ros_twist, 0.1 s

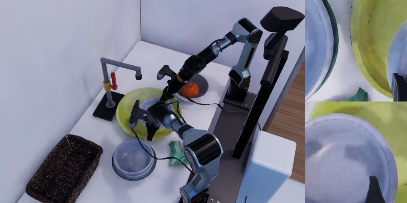R 268 -40 166, 44 26 -86, -1 -96 -29, 42. L 259 114 153, 24 -29 -93, 18 -93 33, 5. Camera -46 754 1186, 27 -57 -78, -90 -43 0

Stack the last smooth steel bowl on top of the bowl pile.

right_twist: {linear: {x: 0.045, y: -0.037, z: 0.059}, angular: {x: 0.31, y: -0.17, z: -0.15}}
right_gripper: {position: 0.042}
left_twist: {linear: {x: -0.004, y: 0.115, z: 0.029}, angular: {x: 0.02, y: -0.02, z: 0.11}}
left_gripper: {position: 0.000}
